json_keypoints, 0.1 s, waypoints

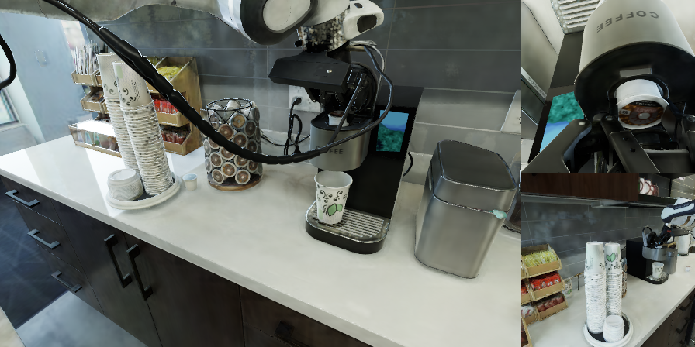R 741 -325 308, 47 -6 -88, 13 99 0, 45. Camera 178 -533 478, 70 53 -47, 59 -81 -3
{"arm": {"points": [684.7, -318.3, 413.9, 737.1, -357.4, 308.2, 745.6, -293.3, 308.4]}}

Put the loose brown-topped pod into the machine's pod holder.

{"arm": {"points": [685.6, -319.1, 413.4, 736.7, -366.9, 307.6, 747.5, -285.7, 307.9]}}
